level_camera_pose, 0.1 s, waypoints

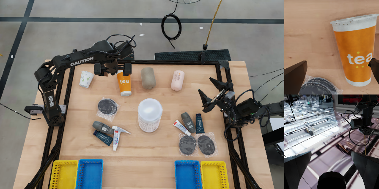R 282 799 395, -69 -21 69, -70 -5 -71, 80. L -144 904 510, 0 99 12, 100 0 1, 79. Camera 1026, 0 92 40, 100 0 0
R570700349431479569430495429080 L464726377500599512600500501079

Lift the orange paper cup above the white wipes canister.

L464726378500599511600500501079
